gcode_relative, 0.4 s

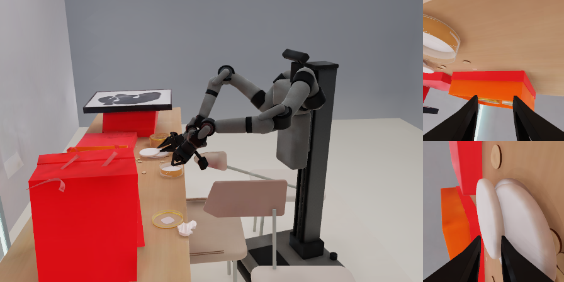R 574 -311 39, 91 -17 -37, -36 7 -93, 20. L 599 94 132, 44 -51 -74, 62 77 -16, 35. Camera 992 1643 804, -32 -88 -34, -94 34 0

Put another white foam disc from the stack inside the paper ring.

T1 G91 G1 X7.2 Y2.2 Z0.3 A0.0 B0.0 C0.0 S21.7
T2 G91 G1 X0.0 Y0.0 Z0.0 A0.0 B0.0 C0.0 S36.2
